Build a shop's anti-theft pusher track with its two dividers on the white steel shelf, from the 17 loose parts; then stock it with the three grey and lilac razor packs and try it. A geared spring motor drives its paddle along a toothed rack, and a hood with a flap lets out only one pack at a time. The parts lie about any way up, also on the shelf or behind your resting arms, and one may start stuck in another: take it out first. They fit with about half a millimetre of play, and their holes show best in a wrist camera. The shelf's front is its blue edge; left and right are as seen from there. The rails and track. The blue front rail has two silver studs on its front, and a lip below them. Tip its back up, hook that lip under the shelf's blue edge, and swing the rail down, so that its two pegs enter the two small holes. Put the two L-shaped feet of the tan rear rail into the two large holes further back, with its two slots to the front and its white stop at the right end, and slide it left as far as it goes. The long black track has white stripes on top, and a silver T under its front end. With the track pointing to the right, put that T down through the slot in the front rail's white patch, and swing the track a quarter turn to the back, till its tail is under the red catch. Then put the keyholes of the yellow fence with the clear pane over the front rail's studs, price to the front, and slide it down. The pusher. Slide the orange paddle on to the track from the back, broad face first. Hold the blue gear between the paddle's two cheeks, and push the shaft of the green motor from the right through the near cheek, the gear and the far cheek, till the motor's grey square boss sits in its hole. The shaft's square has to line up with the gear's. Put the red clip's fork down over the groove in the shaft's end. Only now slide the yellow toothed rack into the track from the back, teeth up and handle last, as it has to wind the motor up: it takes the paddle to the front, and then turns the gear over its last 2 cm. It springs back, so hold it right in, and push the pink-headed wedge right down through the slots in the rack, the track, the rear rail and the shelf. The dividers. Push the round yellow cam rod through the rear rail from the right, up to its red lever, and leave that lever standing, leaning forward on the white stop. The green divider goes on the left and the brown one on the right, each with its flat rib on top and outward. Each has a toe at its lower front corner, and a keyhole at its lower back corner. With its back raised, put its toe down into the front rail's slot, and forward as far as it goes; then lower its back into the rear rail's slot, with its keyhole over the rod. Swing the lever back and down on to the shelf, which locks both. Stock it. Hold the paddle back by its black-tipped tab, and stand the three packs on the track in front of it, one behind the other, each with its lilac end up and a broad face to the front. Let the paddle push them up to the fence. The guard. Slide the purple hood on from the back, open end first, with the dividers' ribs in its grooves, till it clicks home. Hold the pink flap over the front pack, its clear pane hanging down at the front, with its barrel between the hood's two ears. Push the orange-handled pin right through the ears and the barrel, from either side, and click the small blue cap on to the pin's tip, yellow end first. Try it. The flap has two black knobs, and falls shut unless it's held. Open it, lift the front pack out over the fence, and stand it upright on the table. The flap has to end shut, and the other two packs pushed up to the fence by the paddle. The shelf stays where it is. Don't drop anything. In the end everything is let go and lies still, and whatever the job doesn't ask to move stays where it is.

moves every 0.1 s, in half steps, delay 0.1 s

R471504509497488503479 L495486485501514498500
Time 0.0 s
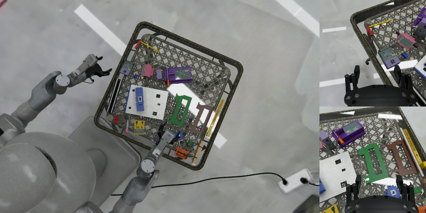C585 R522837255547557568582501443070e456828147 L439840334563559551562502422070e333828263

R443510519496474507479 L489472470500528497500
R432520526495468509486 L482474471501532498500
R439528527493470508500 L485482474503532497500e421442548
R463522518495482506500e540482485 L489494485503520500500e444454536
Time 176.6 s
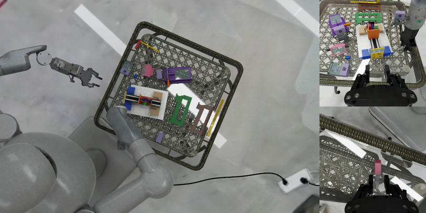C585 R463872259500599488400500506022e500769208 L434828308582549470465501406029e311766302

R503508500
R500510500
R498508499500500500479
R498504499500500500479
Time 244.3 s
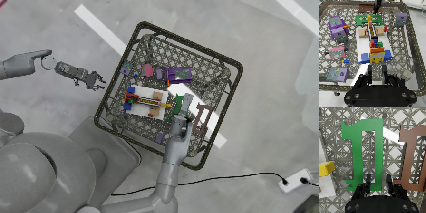C585 R536865270516596522594492467031e508783181 L438829305583548471466502406021e311773302

R511496494 L485500508
R505496497 L486500507499502502500
L486498504
Re505476504 L488498505
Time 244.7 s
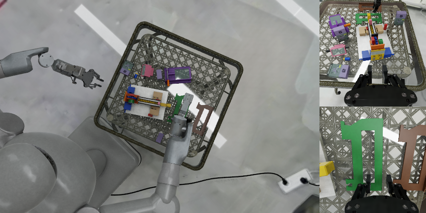C585 R538864269518596521594490467031e509779182 L435829307582549471466502406021e310770301

Re506470505 L488498505499502502500
R507496498 L493500502
hold
hold
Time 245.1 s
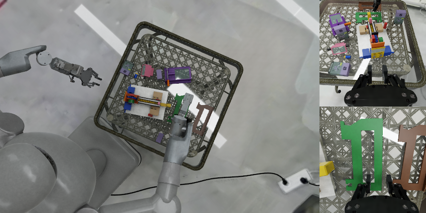C585 R538864269518596521594490467031e509776183 L433828308582549470465501406021e310769301

hold
R503516503
R506528505499500502500
R506526502
R503522503
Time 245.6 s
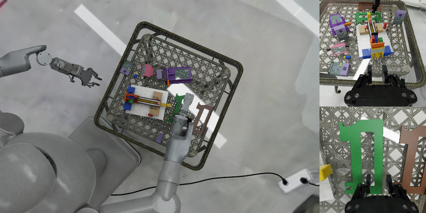C585 R538867270517596521594491467031e509776184 L434828308582549470465501406021e310769301

R504520501e497492516
R503518500e500488516
R506512502
R505512504
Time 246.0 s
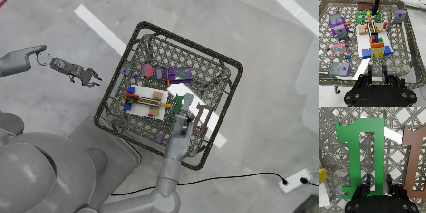C585 R539870270517596521594491467031e508776187 L434828308582549470465501406021e310769301

R503516503
R503512500
R500512500
R503512500
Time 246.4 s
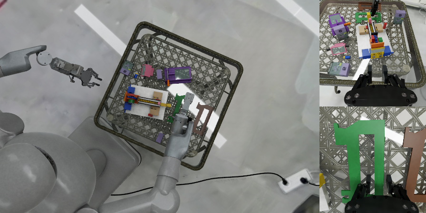C585 R539872271517596521594491467031e508776189 L434828308582549470465501406021e310769301

R501510498499500502469e499492510
R501504498500500500469e500490506
R504498498498500499481
R500500500500500500484
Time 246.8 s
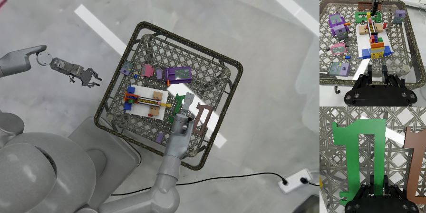C585 R540874271517596521594491467018e507776190 L434828308582549470465501406021e310769301

R498500499500500500484
R498500499500500500484
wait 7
R500470503501498498490
R502440507503496497490
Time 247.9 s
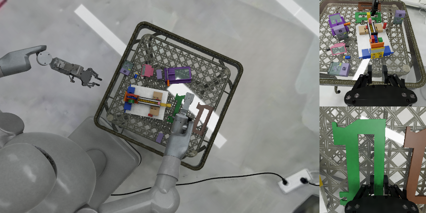C585 R539873271517596521594491467018e508775189 L434828308582549470465501406021e310769301

R505446510
R503448521505488491490
R499442531508480485490
R502448531508482485490
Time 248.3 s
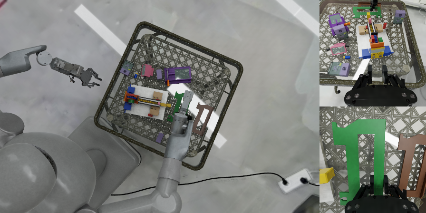C585 R539862274520595524595487473018e509770187 L434828308582549470465501406021e310769301

R501450530508480485490
R497444537510474482490e504460495
R499458528509482487490e503468500
R496460526508482485490
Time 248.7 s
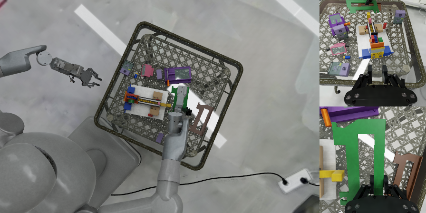C585 R538851281525590535597478487018e510763186 L434828308582549470465501406021e310769301

R490452533509474481490
R480440544511470481490
R479440540511470481490
R474440539511470478490
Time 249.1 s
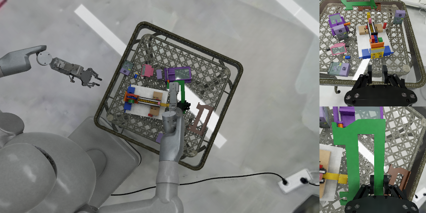C585 R535841289529584546594466503018e511758184 L434828308582549470465501406021e310769301

R470442537511470478490
R464444535511468481490
R462444531511468481490
R466452524507474482490e502488486 L513474506493500505506
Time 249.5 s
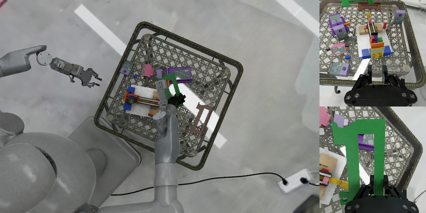C585 R529831295529576558587454518018e511754183 L434828308582549470465501406021e310770301

R467462519508478485490e502494489 L526448512485502508506
R469466518508480488490 L538428520485502505500
R482480508504488493490 L527452515492500503500
R482478508502488491490 L535456512492500503500
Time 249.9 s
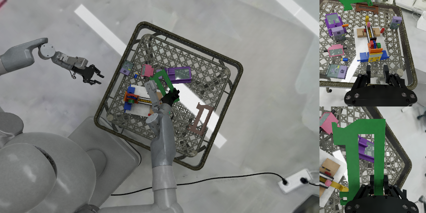C585 R523824299526571565579445528018e511751181 L438821310578551464464489407026e314774304

R472474510505482488490 L543452511484502510500
R464466514506478487490 L555436513481502507500
R478478507504486490490 L540454511490502502500
R478478507505486491490 L542458510490502502500
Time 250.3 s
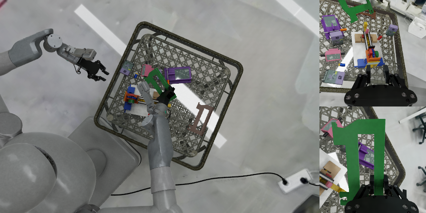C585 R517818301523567571571438535018e511749180 L446811312574551457464476410026e326781309

R469476508505482488490 L547456510482500508500
R464470508506480487490 L559444509481502510500
R476480506505488491490e501500493 L540462506490502505500
R476482503504488490490 L544462504489502504500
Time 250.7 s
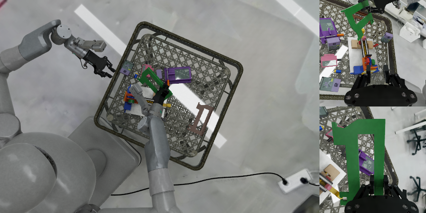C585 R511813303520562576562432540018e510747179 L455803313571551451465464413026e339783314

R466480502505482488490 L551464505484500510500
R456474504505478488490 L565452504481502510500
R476482500502488491490 L543466503488502505500
R473482500504486490490 L546478493492500503500
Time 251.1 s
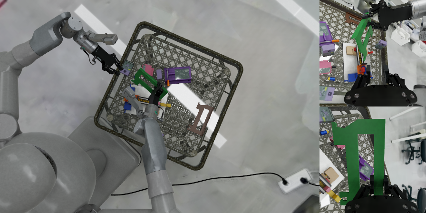C585 R505810303515559579553428544018e510745177 L463797314567549444468452418026e350781317

R467480501503484487490 L552488487489500506500e553476509
R466480499505484488490 L555488482489502506500e556470509
R472482499504486490490 L543492493495500506500
R474486499502488491490 L529498491
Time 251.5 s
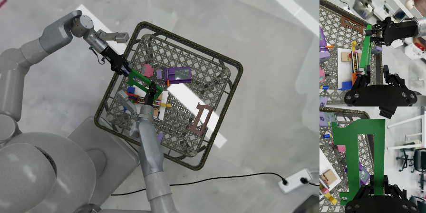C585 R499807303512556582543423547018e510744176 L473794312565548441470445422026e360778318

R470484501504488493490e501502493 L518504489
R474488499504488493490e502504494 L511508491e502488501
R483494498502492494490 L507508492e499484504
R486496498501494496490 L503508500
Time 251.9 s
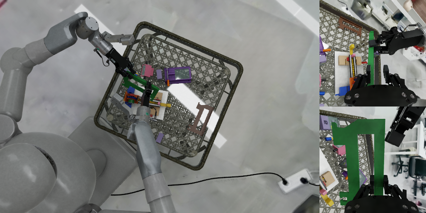C585 R493804303508554584535420548018e510743175 L477795309565547440470443423026e363777318

R486494498502494494490 L504504498
R486492498502492494490 L507506495
R487492499502492494490 L507506492
R493494499501496496490 L505506494e500486503
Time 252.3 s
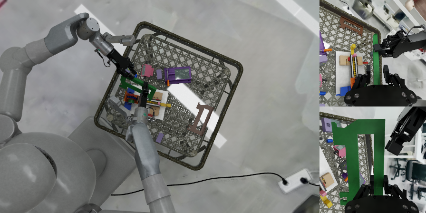C585 R490803302506552585531418548018e510743175 L478796309565548440470444423026e363775319

Le497484503
L498502506
L499498504
hold
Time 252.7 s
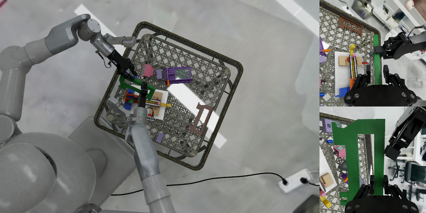C585 R490803302505552585530418549018e510742174 L478796308564547440470444423026e363774319

hold
hold
hold
L511506491
L519510482502500501500
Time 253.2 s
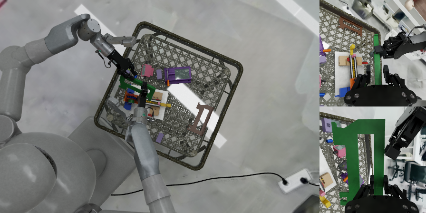C585 R490802302505552585530418548018e510742174 L478796308565548440470444423026e363774319

L516508479
L512508484
L512510486e507490501
L510508485e506486502
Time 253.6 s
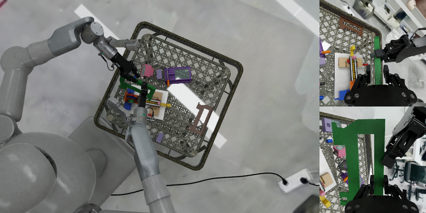C585 R490802302505552585530418548018e510742174 L481798305564548441470444423026e365775319

L508508491
L508506491
L509508489
L506506490
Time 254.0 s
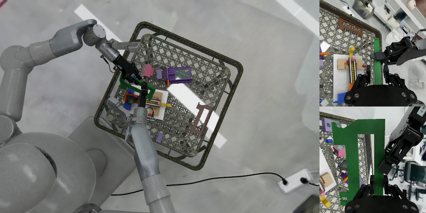C585 R490802302506552585530418548018e510742174 L483799304564548441470444422026e366773319

L507506492
L507506492e506488502
L505504494500500500474e504486501
L500502500502500501474
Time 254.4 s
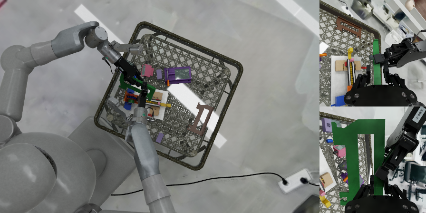C585 R490802302506552585530418548018e510742174 L484800302564548440470444423021e367773319

L499498502502500501485
L499500502502500501488
L500500500500500500488
L502500501500500500488
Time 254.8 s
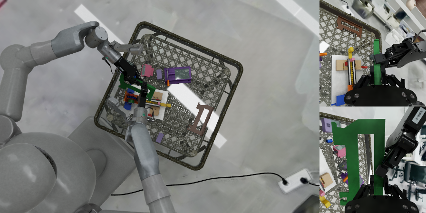C585 R490802302505552585530418548018e510742174 L484800302564549440470444423013e367772319

L500500500
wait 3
R500502500500500500514
R500502500500500500512
R500502500500500500509
hold
hold
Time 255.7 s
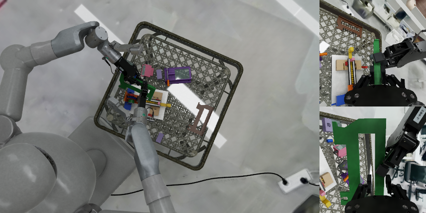C585 R490803302506552585530418549028e510742174 L484800302564549440470444423013e367772319

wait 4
R500494494
R499490486
R500482476 L501530511512496495490
R499480470 L500558521526494491490
R500486479 L494550513517496496490
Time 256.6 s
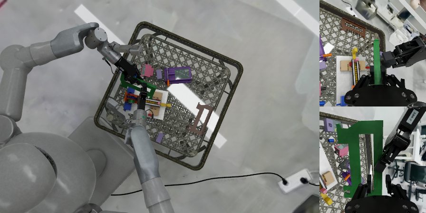C585 R490801299505552585530418549028e510742171 L485804304567551445470451418013e365773319

R501484474 L496550505515496495490
R499478465 L503564508523492488490
R501480472 L499556502518494492490
R509498460498504511500 L497552495515494492490
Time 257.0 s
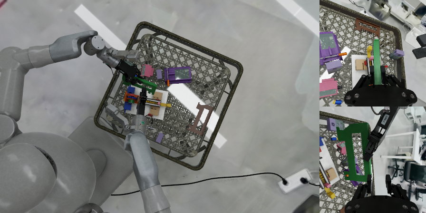C585 R489797294505552585530418549028e510741164 L485814306572554456472465411013e360777318

R519512439496508526500 L501554496520494486490
R518512449497508524500 L498546493515496489490
R518518452497508524500 L495542488512494486490
R515530444496508531500 L499540486517492480490
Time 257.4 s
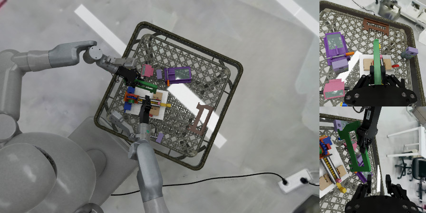C585 R492799284502554584542423548028e509744154 L486823306579551467473480406013e355782317

R517526454496508526500 L493538483511494488490
R515528455496510526500 L491532476509494487490
R515534447496510531500e485540442 L494528476514492478490
R514530454497508524500e487534451 L491530474508496485490
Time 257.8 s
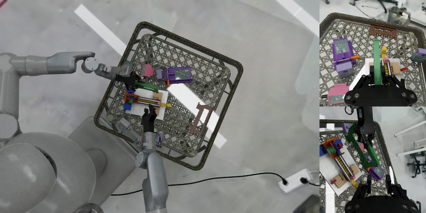C585 R495804275496556583558434547028e507749143 L486828304587543477477494403013e350786315

R515528455497508524500 L488544477502496489490
R515534449496508531500 L492550479505494486490
R518530458496510526500 L489552480501496493490
R520530456497510524500 L493530486
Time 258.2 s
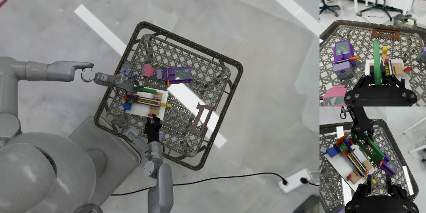C585 R499811265490556582573448544028e503755133 L484836299592534482481500402013e347791313

R518534446498510530500 L501516496
R520530456496510526500 L501512498
R518530458496508526500 L500510497
R518534449498508530500 L500508497e498510493
